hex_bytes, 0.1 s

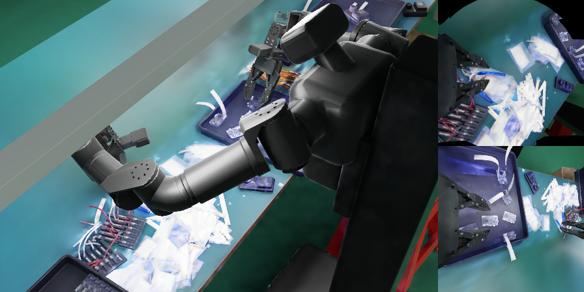R 116 1182 1412, -32 87 -37, -74 1 67, 53. L -245 1234 1070, 36 93 8, 23 0 -97, 35. Camera 1253, 0 70 71, 100 0 0

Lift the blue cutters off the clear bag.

800800800800800800813800800800800800800AF2
